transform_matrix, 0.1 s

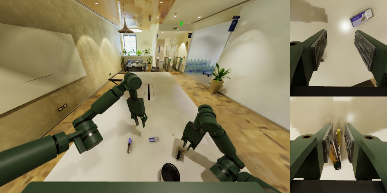R 401 -288 50, 1 -1 -100, -79 -62 0, 18. L 494 29 172, -4 -14 -99, -38 -91 15, 42. Base. Camera 106 -1 646, 85 0 -52, 0 -100 0
right matrix: 0.616 -0.788 0.012 0.401 -0.788 -0.616 -0.010 -0.288 0.015 -0.003 -1.000 0.050; gripper: 0.018
left matrix: 0.925 -0.377 -0.041 0.494 -0.379 -0.915 -0.141 0.029 0.016 0.146 -0.989 0.172; gripper: 0.042
base: 0.000 0.000 0.000

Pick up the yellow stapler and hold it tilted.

right matrix: 0.616 -0.788 0.011 0.401 -0.788 -0.616 -0.012 -0.289 0.016 -0.001 -1.000 0.049
left matrix: 0.923 -0.382 -0.037 0.494 -0.384 -0.913 -0.137 0.029 0.019 0.140 -0.990 0.173; gripper: 0.045
base: 0.000 0.000 0.001
